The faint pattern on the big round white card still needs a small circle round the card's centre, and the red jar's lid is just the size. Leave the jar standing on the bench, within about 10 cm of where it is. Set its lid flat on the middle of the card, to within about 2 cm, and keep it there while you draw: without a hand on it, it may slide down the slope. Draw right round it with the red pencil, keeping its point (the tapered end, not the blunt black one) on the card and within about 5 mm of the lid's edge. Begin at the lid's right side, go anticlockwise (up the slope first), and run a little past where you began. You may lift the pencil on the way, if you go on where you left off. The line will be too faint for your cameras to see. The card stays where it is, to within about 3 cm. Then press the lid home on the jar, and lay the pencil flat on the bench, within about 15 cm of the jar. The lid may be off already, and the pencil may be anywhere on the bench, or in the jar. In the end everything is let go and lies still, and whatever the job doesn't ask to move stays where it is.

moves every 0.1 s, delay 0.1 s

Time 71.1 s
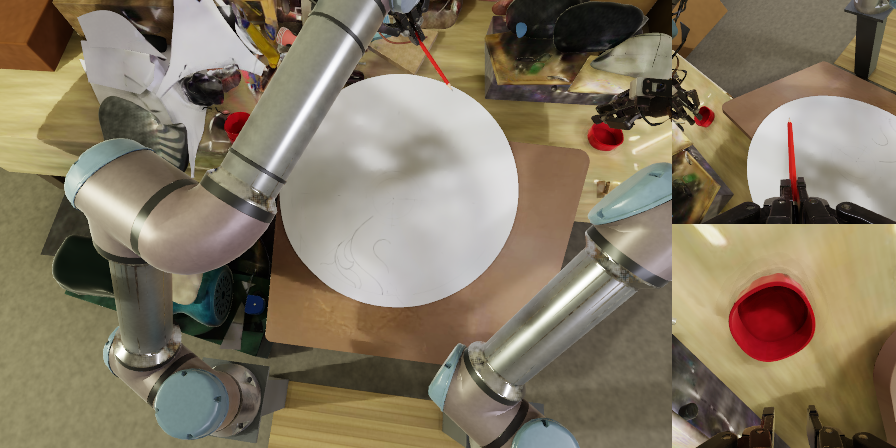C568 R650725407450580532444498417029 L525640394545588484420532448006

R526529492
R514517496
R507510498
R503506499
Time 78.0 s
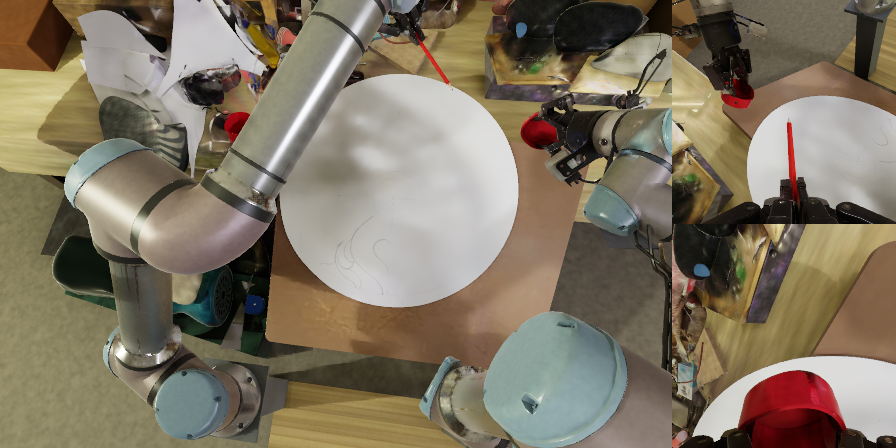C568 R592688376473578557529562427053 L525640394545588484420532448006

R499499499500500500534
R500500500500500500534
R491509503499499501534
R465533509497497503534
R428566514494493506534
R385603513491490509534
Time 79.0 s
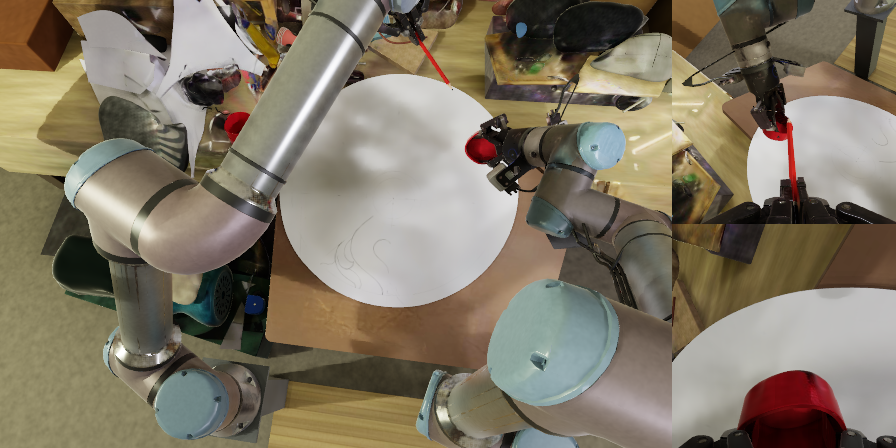C568 R566710379464579549531560426053 L525640394545588484420532448006

R392588477490491506534
R418567480492493504534
R411572468492493504534
R409573459491493503534
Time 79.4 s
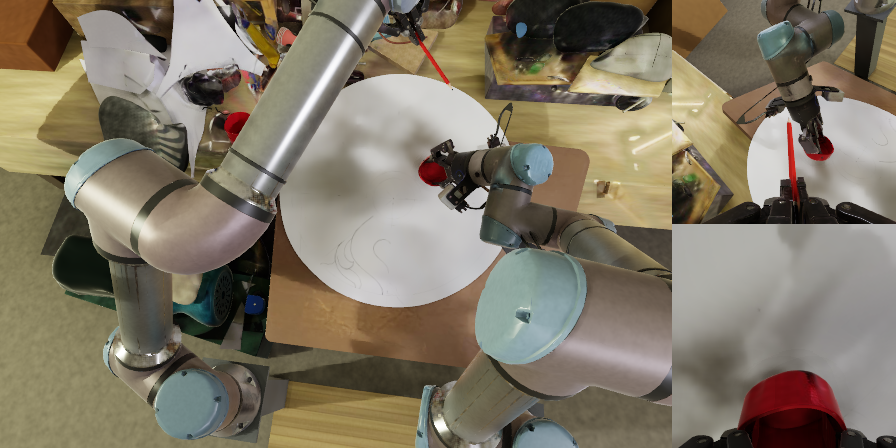C568 R541730375456581540534556424053 L525640394545588484420532448006

R424561464493494503534
R436552466494495502534
R459534476496497501534
R475521485497498501534
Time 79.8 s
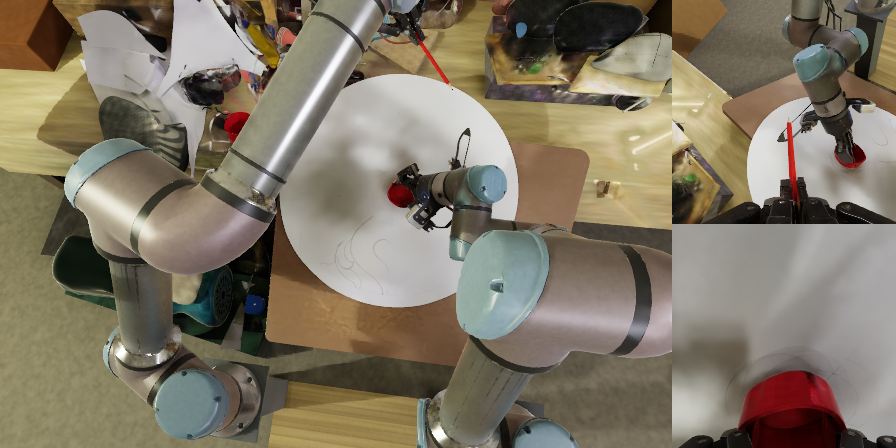C568 R522745367453582533536552423054 L525640394545588484420532448006

R487512492498499501534
R494507496499500500534
R497504498499500500534
R499503499500500500534
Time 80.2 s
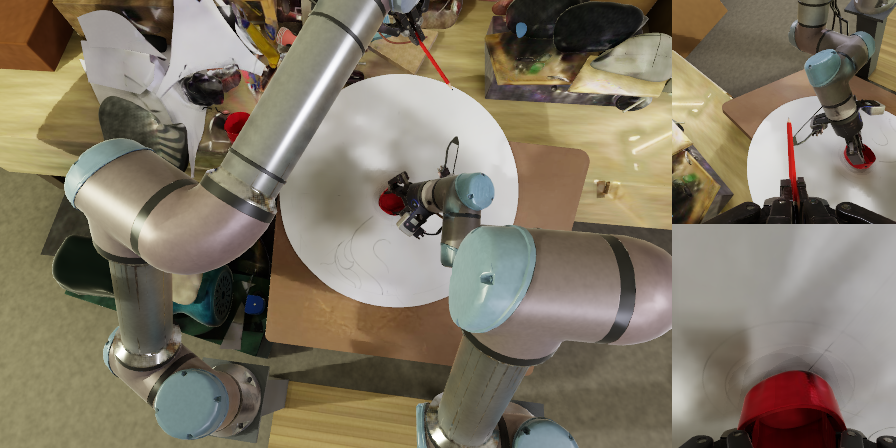C568 R518748364452582531537551422054 L525640394545588484420532448006

R500502500500500500534
R500501500500500500534
R500501500500500500534
R500500500500500500534
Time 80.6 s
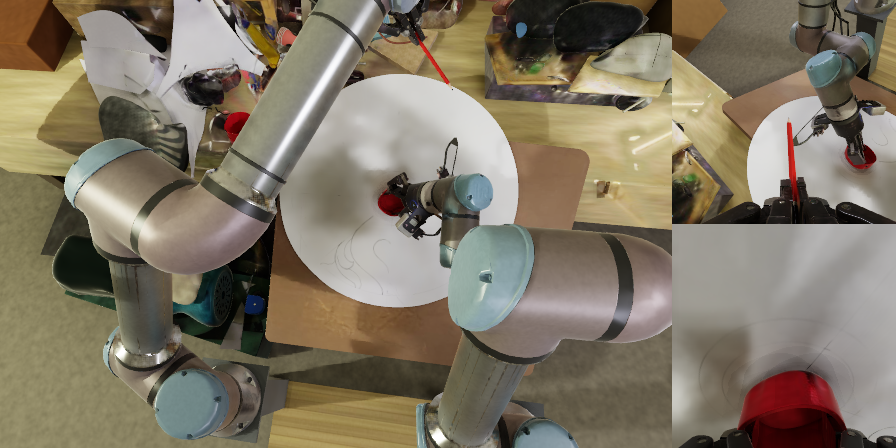C568 R517749364452582531537551422054 L525640394545588484420532448006

R500500500500500500534
R500499500500500500534
R501500501500500500534
R501501502500501500534
R501502502500501500534
R501503503500501500534
R501503503500501499534
R501503504500501499534
R501502504500501499534
R500502504500501499534
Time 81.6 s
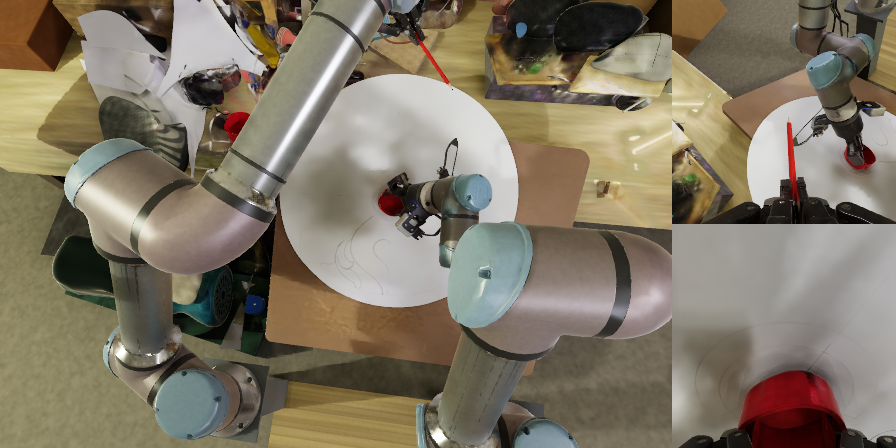C568 R518750365452582531536551422054 L525640394545588484420532448006

R500502504500501500534
R500503504500501500534
R500503503500501500534
R500502503501500500534
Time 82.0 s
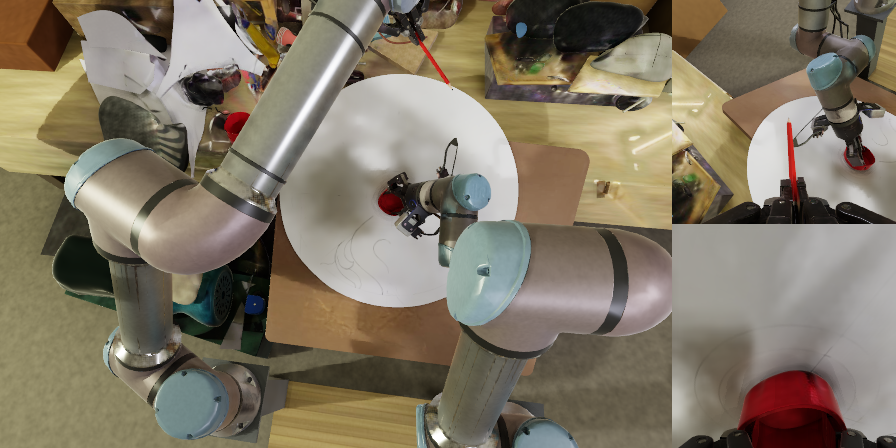C568 R518750365453582531536550421054 L525640394545588484420532448006

R501502502501500500534
R501501502500500500534
R501501501500500499534
R501501501500500499534
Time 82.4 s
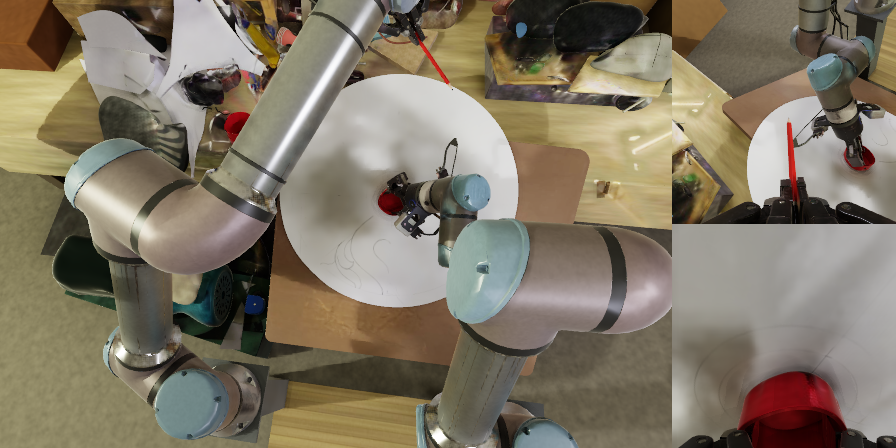C568 R517751366453582532536551422054 L525640394545588484420532448006

R501501501500500499534
R501501501500500499534
R501501501500500500534
R501500501500500500534
R501500501500500500534
R501500501500500500534
R501500501500500500534
R501500501500500500534
R501500501500500500534 L501502500
R501500501500500500534 L502506500502503500495
R501500501500500500534 L505514501503507500495
R501501501500500500534 L508522501505512500495
R501501501500500500534 L512531501507517500495
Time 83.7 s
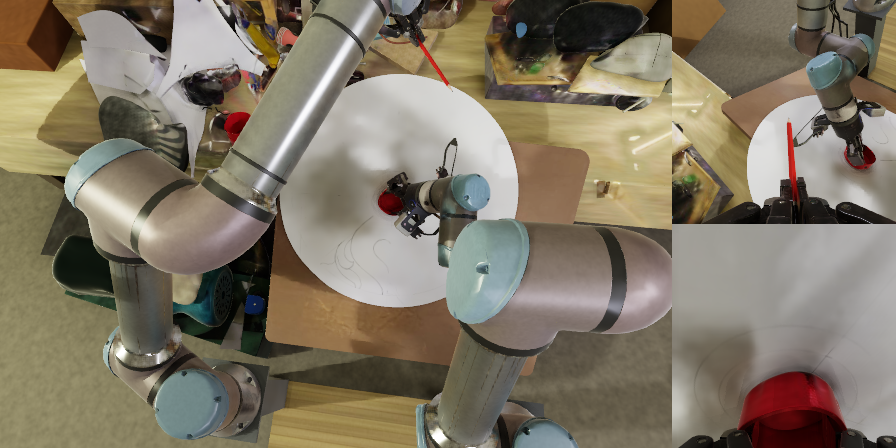C568 R517751366453582532536551422054 L526642394545588484419533451006

R501501501500500500534 L515542501509522500495
R501501501500500500534 L518553501510527499495
R501500501500500500534 L520560500512532499495
R501500501500500500534 L521567498513536498495
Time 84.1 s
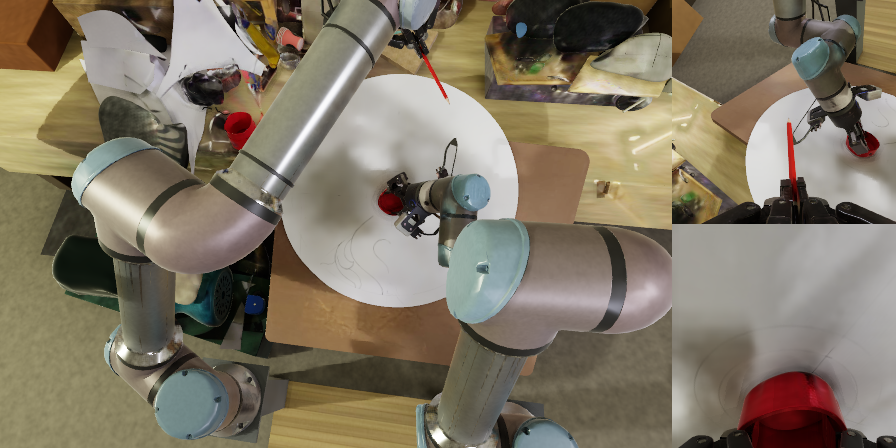C568 R517751366453582532536551422054 L529650395543589483413536467006

R501500501500500500534 L522573496513539498495
R501500501500500500534 L522578494514541498495
R501500501500500500534 L522582491514543498495
R501500501500500499534 L521585489514545497495
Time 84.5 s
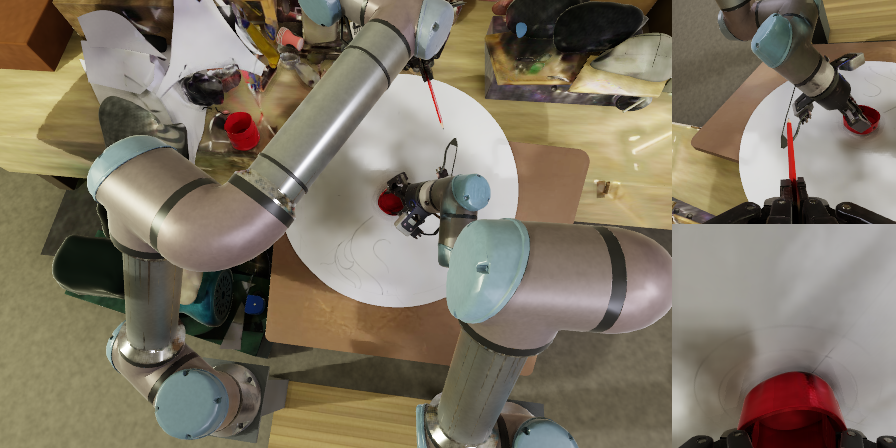C568 R517751366453582532536551422054 L534666394539590480408539500006

R501501501500500499534 L519586486513546497495
R501501501500500499534 L517587484513547496495
R501501501500500499534 L515586482512547496495
R501500501500500500534 L513583480511546496495
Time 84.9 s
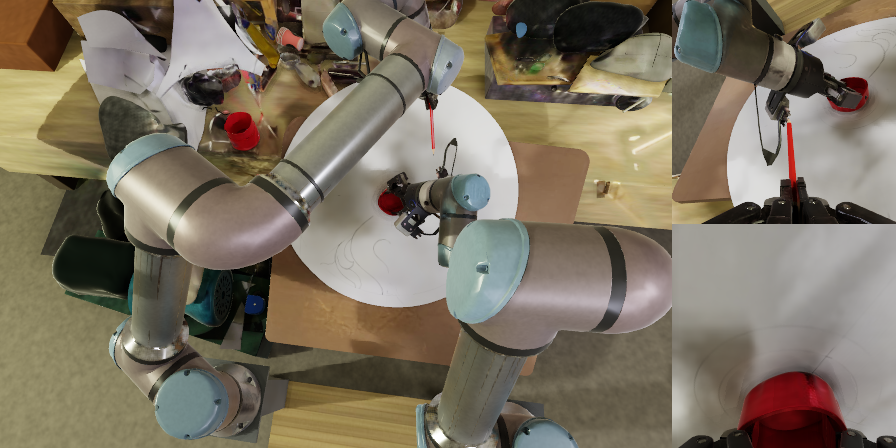C568 R517751366453582532536551422054 L538686391533592477416540538006

R501500501500500500534 L510580479510544496495
R501500501500500500534 L508575478509542496495
R501500501500500500534 L506570478508539496495
R501500501500500500534 L504564479507536496495
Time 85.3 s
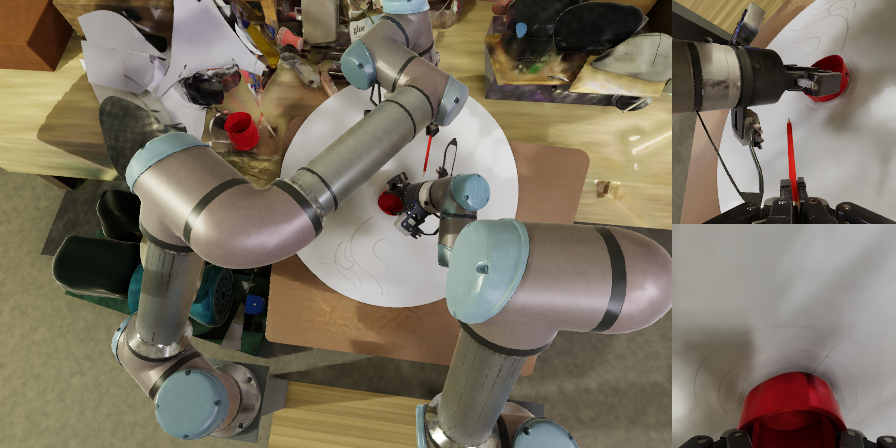C568 R517751366453582532536551422054 L541705386527593474438538569006

R501500501500500500534 L502556480506532497495
R501500501500500500534 L501548483505527497495
R501500501500500500534 L501539486504522498495
R501500501500500500534 L500529489503516498495
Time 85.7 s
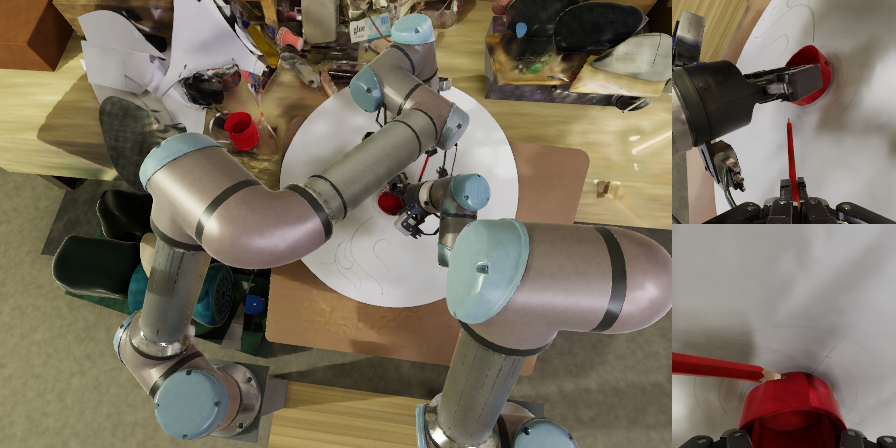C568 R517751366453582532536551422054 L542719382523593472460535585006

R501500501500500500534 L500519493502510499495
R501500501500500500534 L500512496501506500495
R501500501500500500534 L500507497
R501500501500500500534 L500504498
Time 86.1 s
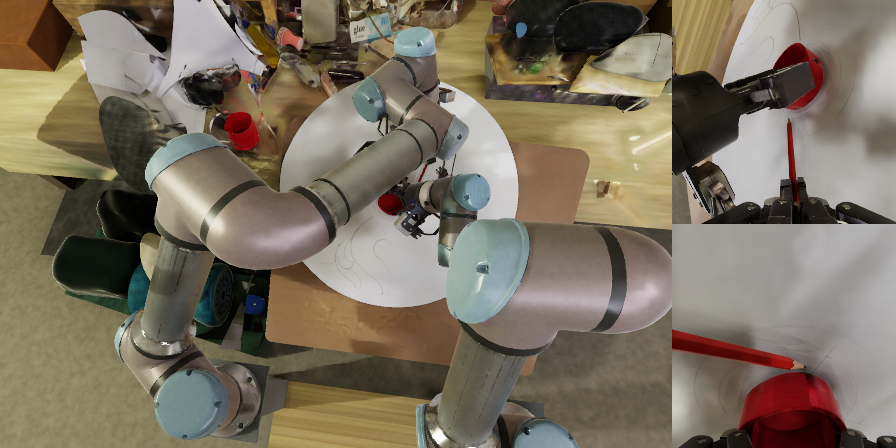C568 R517751366453582532536551422054 L542724380521594472470534589006

R501500501500500500534 L500503499
R501500501500500500534 L500503499
R501500501500500500534 L500502499
R501500501500500500534
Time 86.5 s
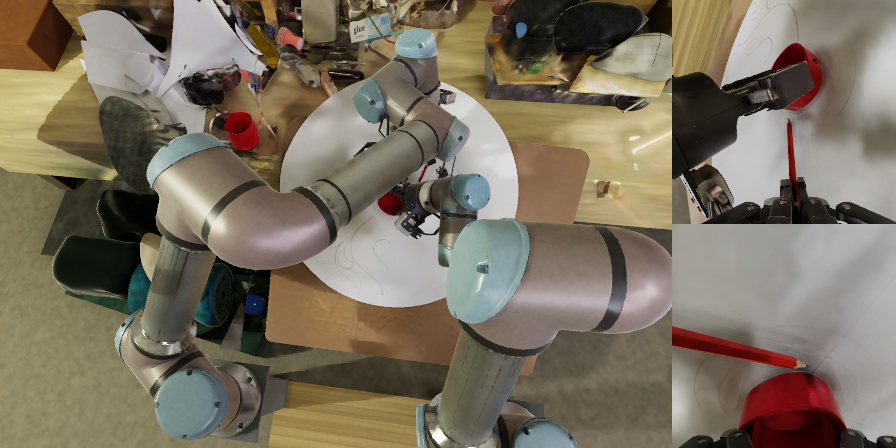C568 R517751366453582532536551422054 L542724379521594472471533590006

R501500501500500499534
R501500501500500499534
R501500501500500499534
R501500501500500499534
R501500501500500500534
R501500501500500500534
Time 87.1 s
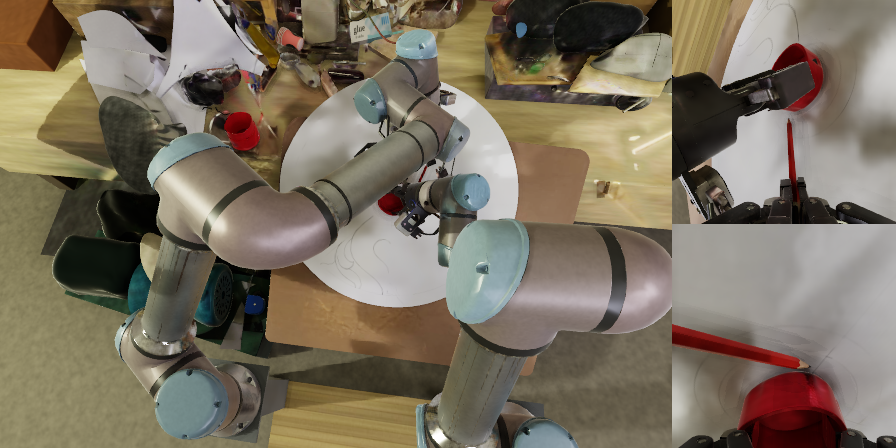C568 R517751366453582532536551422054 L542725379520594472471533590006

R501500501500500500534
R501500501500500500534 L499501500
R501500501500500500534 L498502499
R501500501500500500534 L498504498
R501500501500500500534 L498504498
R501500501500500500534 L498504498
R501500501500500500534 L498503498
R501500501500500500534 L498502498
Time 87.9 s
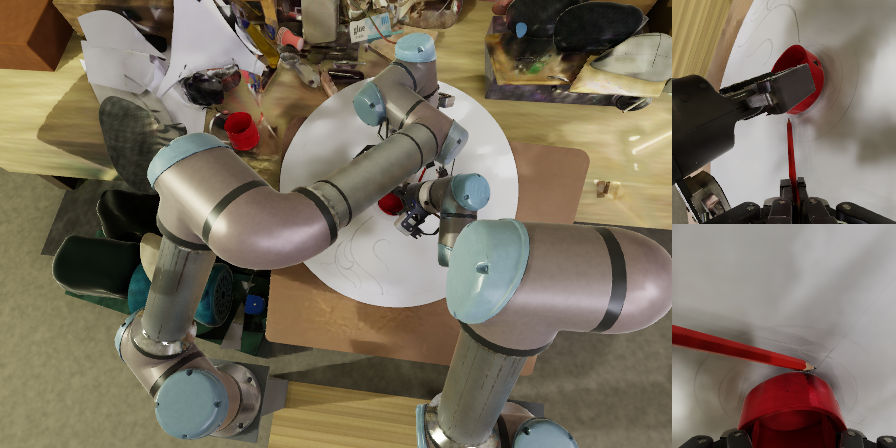C568 R517751366453582532536551422054 L541726379520594472470534589006

R501500501500500500534 L498501499
R501500501500500500534 L498501499
R501500501500500500534 L499501499
R501500501500500500534
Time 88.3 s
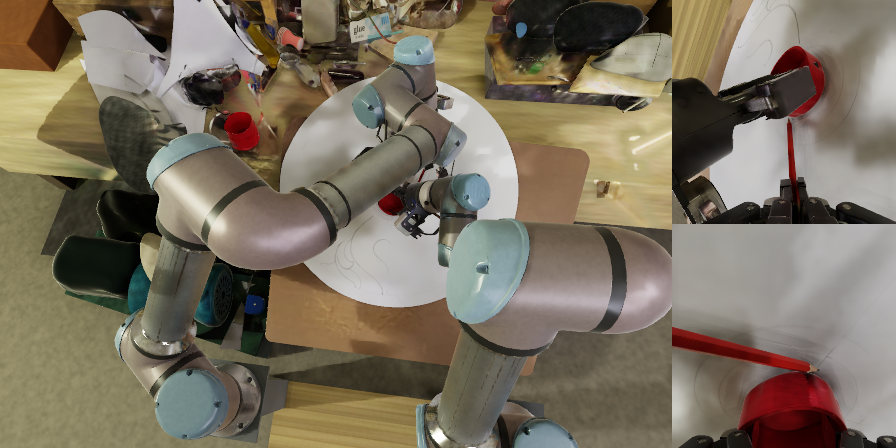C568 R517751366453582531536551422054 L541727378520594471470534589006

R501500501500500500534 L499500499501500499495
R501500501500501500534 L499500499502500498495
R501500501500501500534 L499500499
R501500501500501500534 L499501499502500498495
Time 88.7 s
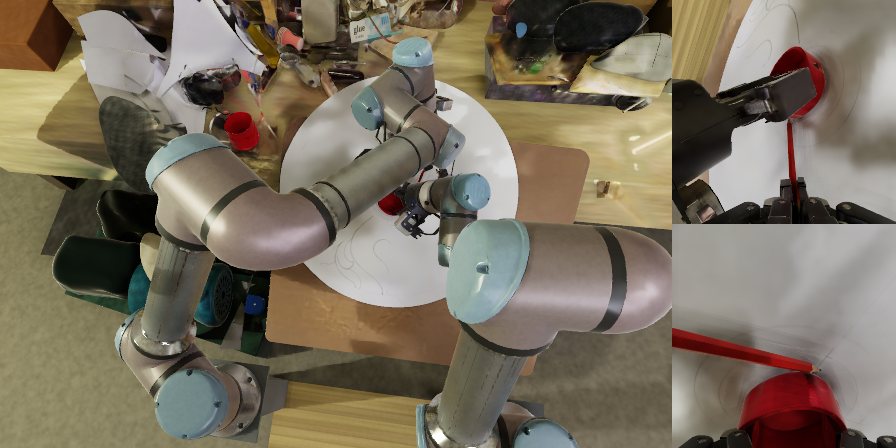C568 R517751366453582531536551422054 L540728378521594472471533590006

R501500501500500500534 L499501499
R501501501500500499534 L499501499502500498495
R501501501500500499534 L499502499
R501501501500500499534
